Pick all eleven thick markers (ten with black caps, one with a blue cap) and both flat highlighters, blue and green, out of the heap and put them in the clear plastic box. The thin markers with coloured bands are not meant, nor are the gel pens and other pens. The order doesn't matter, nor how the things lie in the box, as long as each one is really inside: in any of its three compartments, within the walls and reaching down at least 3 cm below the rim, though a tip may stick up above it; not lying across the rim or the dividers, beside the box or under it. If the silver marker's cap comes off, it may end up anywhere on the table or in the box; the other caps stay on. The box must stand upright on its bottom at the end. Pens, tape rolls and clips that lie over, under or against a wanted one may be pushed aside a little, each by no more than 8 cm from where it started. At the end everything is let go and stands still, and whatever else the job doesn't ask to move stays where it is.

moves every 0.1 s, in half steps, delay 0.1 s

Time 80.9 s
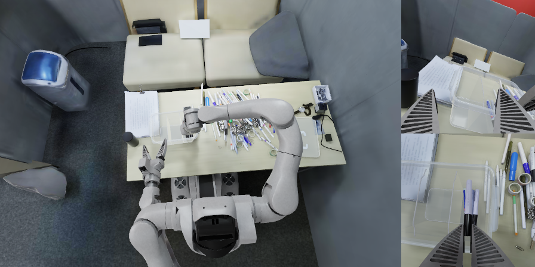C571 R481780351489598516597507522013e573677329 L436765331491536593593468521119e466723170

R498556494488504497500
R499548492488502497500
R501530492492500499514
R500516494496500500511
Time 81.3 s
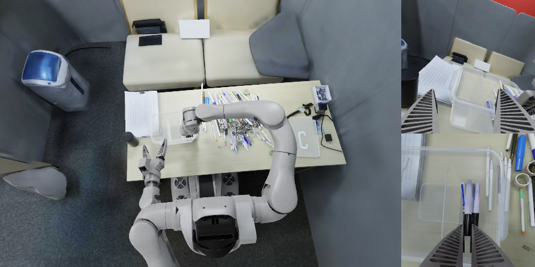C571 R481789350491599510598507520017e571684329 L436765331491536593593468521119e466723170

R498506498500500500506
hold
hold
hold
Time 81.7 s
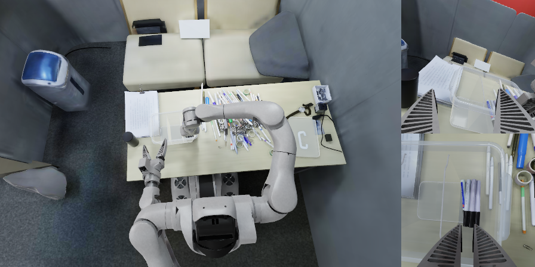C571 R481789349491599509598507520023e571684329 L436765331491536593593468521119e466723170

R502466498510500503500
R504430494520500503500
R508404499528500504500
R510398501530500506500
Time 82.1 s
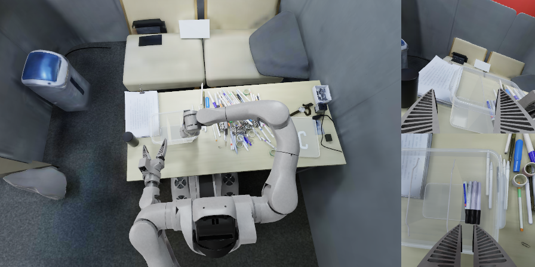C571 R481779347488597520597508521023e574677329 L436765331491536593593468521119e466723170

R510438503518500503500
R506476506508502501500e504472494
R504494506
hold
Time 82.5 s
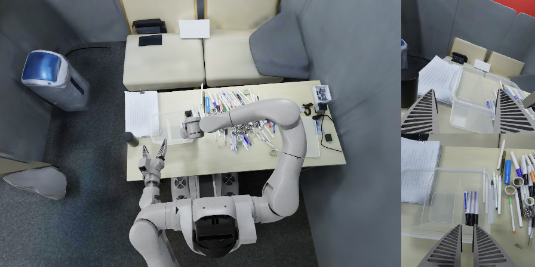C571 R482771348487595528597507521023e576668327 L436765331491536593593468521119e466723170

hold
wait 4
R524494502504502500500
R550488501508502499500
R566488506512504499500
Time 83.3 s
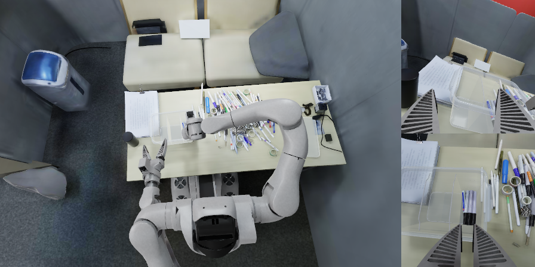C571 R487770347488595530598506521023e580666326 L436765331491536593593468521119e466723170

R572494509514506499500e550464477
R568496507512506499500e542462477
R557502510514506501500
R559518510514506501500
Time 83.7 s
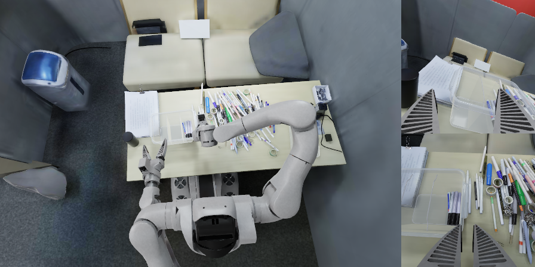C571 R501771348490592538598503517023e588661322 L436765331491536593593468521119e466723170

R558526506512506501500
R552532506512506501500e509482491
R550540507510506501500e494478496
R543534511512504501500
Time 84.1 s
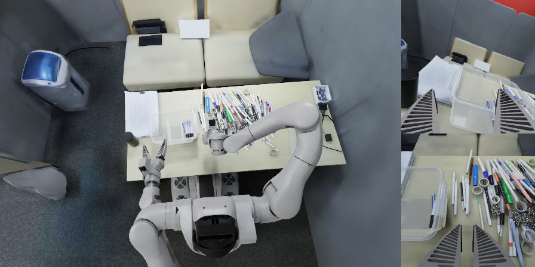C571 R513779349493589545599502512023e592660321 L436765331491536593593468521119e466723170

R545536509512504501500
R548542503512506499500e475498508
R546544499510506499500e461498513
R544542501510504501500
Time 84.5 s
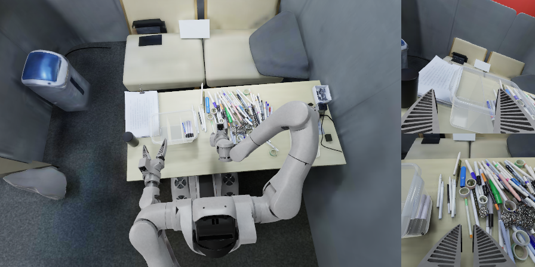C571 R524787351496584553600500507023e589661322 L436765331491536593593468521119e466723170

R548544499510504501500
R544542497508504499500e461522517
R522528496e461512513
R518522497504500500500
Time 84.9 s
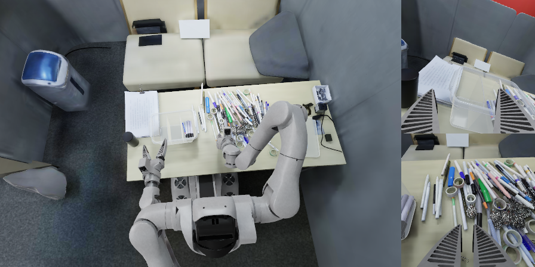C571 R533794352497581558600500505023e583664325 L436765331491536593593468521119e466723170

R524524498504502500500
R520524495504502500500
R514520497
R510516497502500500500
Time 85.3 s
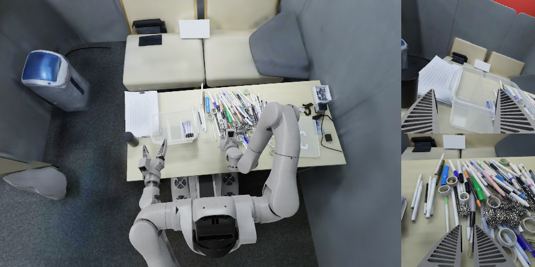C571 R538798352499579561600499503023e579667326 L436765331491536593593468521119e466723170

R508512499e481516507
R506512498502500500500
R506510498
R506510498
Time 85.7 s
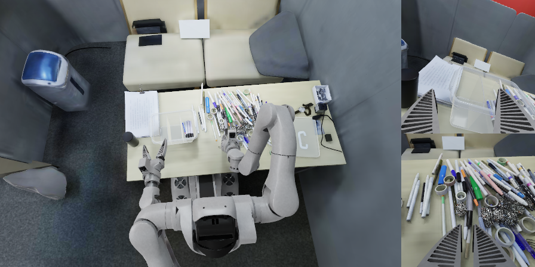C571 R540800352499578562600499502023e577669327 L436765331491536593593468521119e466723170

R504510500502500500500
R504510500
R502508496
R500504498
